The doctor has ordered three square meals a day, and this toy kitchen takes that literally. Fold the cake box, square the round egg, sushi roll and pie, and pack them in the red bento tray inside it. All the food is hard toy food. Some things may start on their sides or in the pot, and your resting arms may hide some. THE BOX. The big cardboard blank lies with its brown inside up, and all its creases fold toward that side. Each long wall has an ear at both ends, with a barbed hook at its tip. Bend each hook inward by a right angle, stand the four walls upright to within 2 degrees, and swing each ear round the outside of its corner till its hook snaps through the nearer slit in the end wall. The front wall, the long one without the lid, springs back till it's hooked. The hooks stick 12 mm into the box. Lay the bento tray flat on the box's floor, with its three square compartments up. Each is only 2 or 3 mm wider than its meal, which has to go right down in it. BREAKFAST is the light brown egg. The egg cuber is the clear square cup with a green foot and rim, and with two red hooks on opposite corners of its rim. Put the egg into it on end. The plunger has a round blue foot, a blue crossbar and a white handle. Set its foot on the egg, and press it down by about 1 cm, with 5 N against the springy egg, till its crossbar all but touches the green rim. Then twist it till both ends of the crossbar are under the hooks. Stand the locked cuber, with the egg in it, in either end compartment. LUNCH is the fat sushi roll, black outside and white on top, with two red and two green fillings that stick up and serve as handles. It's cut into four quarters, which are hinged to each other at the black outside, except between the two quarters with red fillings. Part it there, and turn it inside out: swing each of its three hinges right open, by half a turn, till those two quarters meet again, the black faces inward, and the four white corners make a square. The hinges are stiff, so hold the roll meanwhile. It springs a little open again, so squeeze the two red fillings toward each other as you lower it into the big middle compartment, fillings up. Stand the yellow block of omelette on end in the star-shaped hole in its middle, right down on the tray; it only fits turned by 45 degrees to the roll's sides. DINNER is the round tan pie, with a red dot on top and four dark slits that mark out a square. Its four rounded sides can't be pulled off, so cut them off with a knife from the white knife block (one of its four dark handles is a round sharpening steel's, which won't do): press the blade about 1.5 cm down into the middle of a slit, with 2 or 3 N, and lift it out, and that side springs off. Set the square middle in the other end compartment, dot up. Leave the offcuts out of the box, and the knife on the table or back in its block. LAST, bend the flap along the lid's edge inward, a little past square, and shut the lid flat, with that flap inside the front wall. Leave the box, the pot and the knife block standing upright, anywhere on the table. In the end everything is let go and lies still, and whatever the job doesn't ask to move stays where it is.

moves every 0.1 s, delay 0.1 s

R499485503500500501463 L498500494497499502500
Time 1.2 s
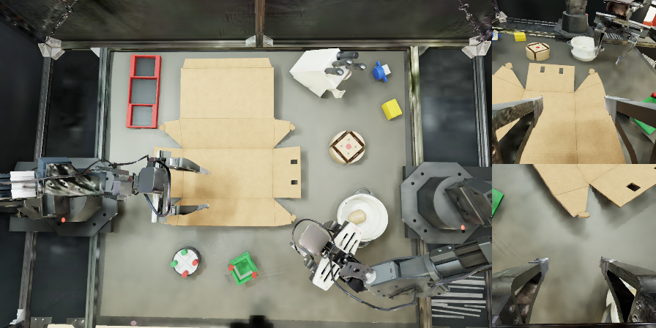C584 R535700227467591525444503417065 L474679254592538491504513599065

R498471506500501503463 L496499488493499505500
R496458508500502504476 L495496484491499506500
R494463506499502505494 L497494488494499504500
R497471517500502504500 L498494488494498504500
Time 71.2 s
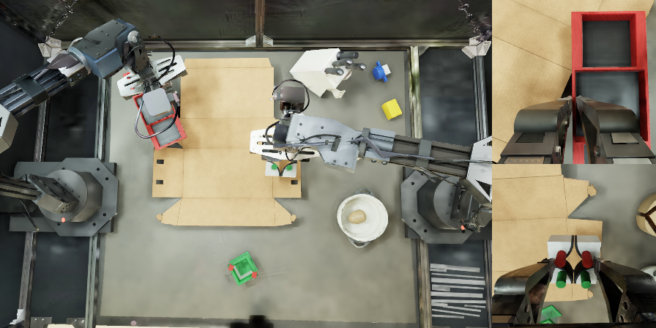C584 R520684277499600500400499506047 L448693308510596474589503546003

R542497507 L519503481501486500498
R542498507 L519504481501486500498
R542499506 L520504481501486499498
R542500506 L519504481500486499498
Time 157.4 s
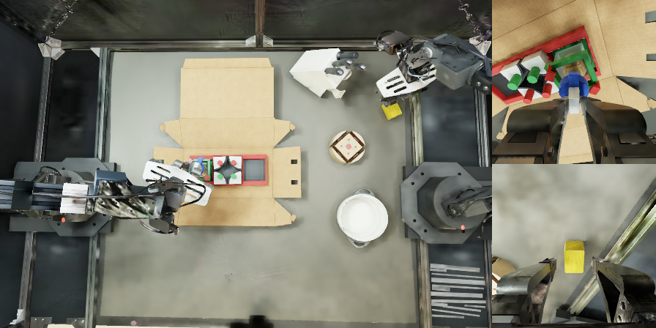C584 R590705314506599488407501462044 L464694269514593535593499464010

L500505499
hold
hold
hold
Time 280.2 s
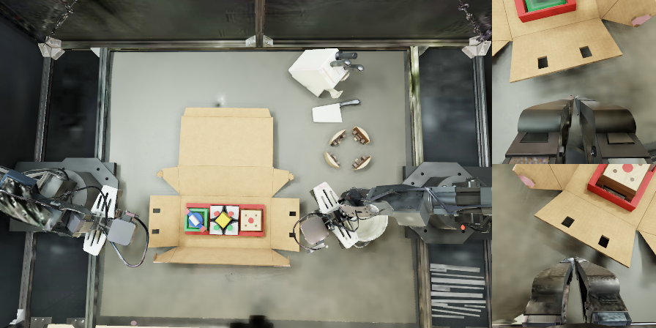C584 R533708235454586476546500411000 L422706236534593487525504597000

R499506499 L507509500
R498503499 L507509500
R498502499 L506508500
L506507500
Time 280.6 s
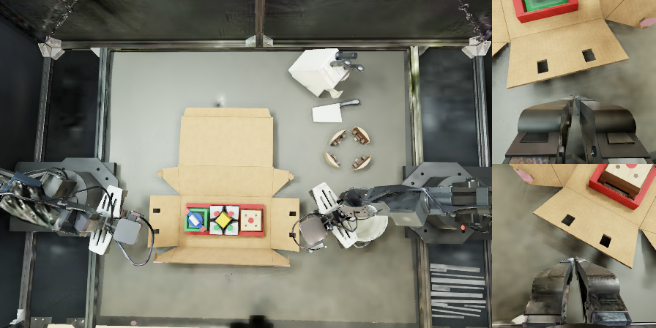C584 R533709235456586476547500412000 L424708235534593487524504597000

L506507500501501499500
L506506500
L504505501
L503503501
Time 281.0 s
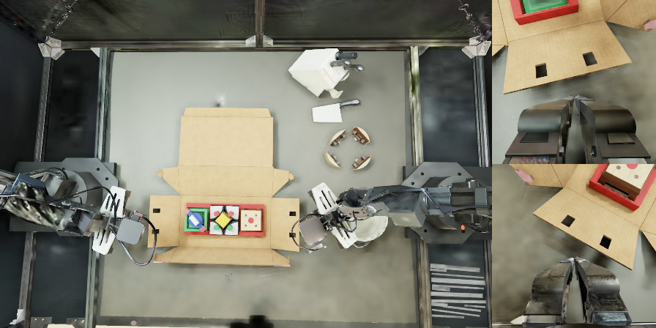C584 R533709235456586476547500412000 L425709235535593487525505597000

L502502501
L502502500
L502502500
hold
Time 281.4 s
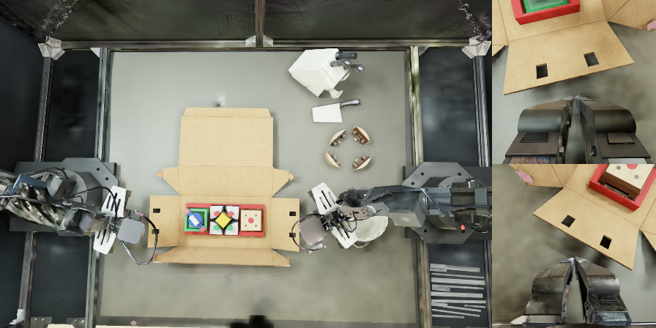C584 R533709235455586476547500412000 L425710236535593487525504597000

hold
hold
hold
hold
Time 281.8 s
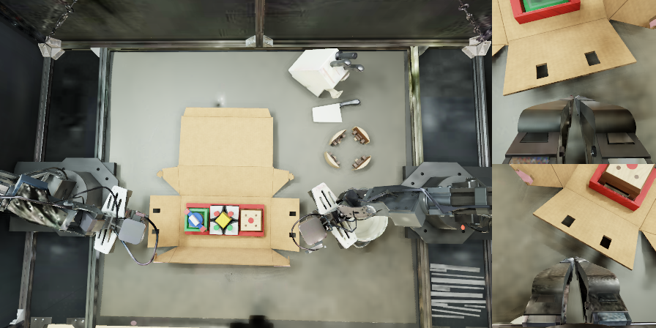C584 R533709235455586476547500412000 L425710236534593488525503597000

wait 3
R494498500 L510495498
R488497500 L519492497499500498500
R484493500 L523488498
R484489500 L521486499
R483486500 L520483500
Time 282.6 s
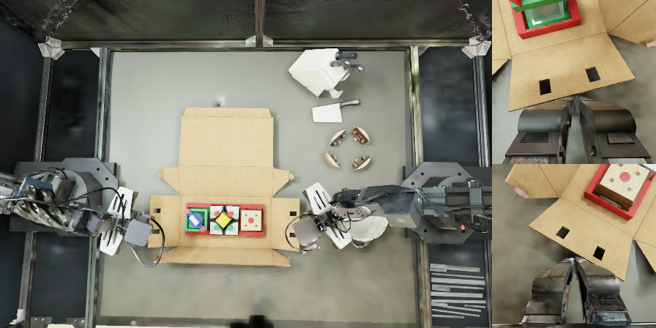C584 R529707235456587476547499412000 L430708235534593488525504597000

R478482502 L524479500
R473480503 L530477500500500496500
R468479503501501503500 L534477500500500495500
R471485504 L529483500
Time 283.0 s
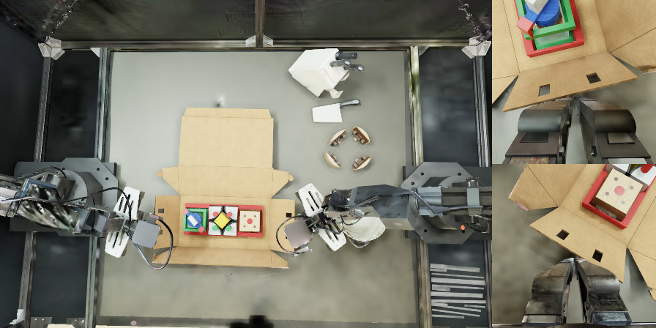C584 R523702234457587475548499412000 L437703235534593488526503597000

R474489504 L525487500
R482493504 L519490500
R484494504 L517491500
R485495503 L517492500
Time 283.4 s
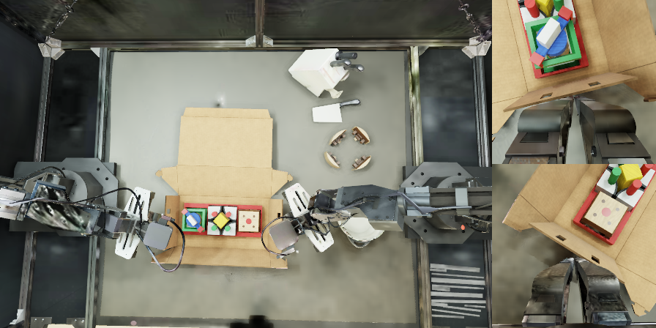C584 R517699234457587476549500413000 L443701235534593488526503597000

R486496504 L516492500
R488497504 L514493501
R489497504 L512495501
R490498504 L510497501500499499500
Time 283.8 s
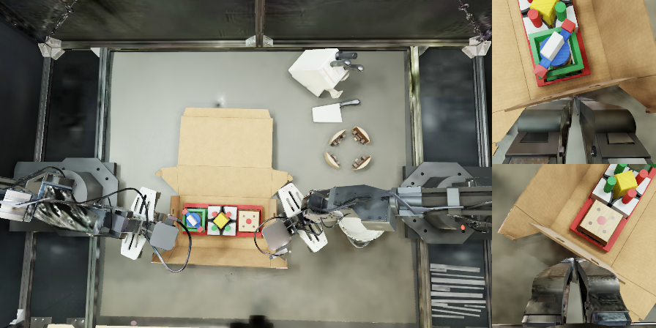C584 R513699234457587476549500413000 L446700235534593488526503597000

R490499504 L510498501
R489499503 L509499502
R492499503 L508497501
R494497504 L507496501
